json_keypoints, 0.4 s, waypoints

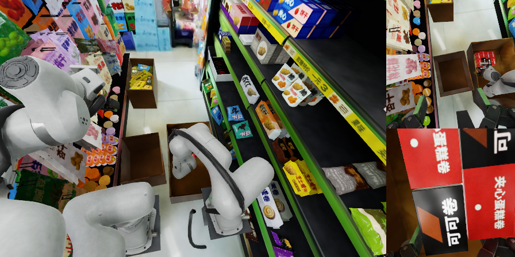R 391 -45 -1055, 11 0 -99, -3 -100 0, 88. L 350 275 -231, 49 -1 -87, -1 -100 0, 88. Camera -98 19 259, 54 -15 -83, -16 -99 7
{"right": {"points": [378.2, -45.3, -935.7, 393.1, 8.3, -1054.8, 389.6, -99.2, -1055.1]}, "left": {"points": [291.0, 276.1, -126.1, 349.2, 221.3, -230.5, 350.1, 328.9, -231.0]}}

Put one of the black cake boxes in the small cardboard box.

{"right": {"points": [389.3, -44.0, -931.4, 402.8, -10.8, -1050.8, 400.6, -78.0, -1050.8]}}
